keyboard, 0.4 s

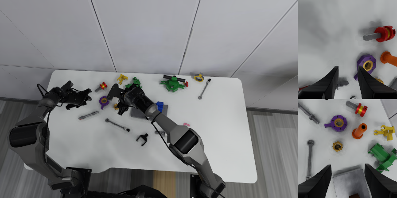R -133 818 331, -34 90 29, 41 -14 90, 57. L -351 894 360, 28 92 26, 80 -38 47, 35. Camera 958, -1 92 38, 100 1 0

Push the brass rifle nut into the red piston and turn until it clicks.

R> a20 f52 s4 k4 e4 x1 L> d6 r1 w24 i8 e22 j5
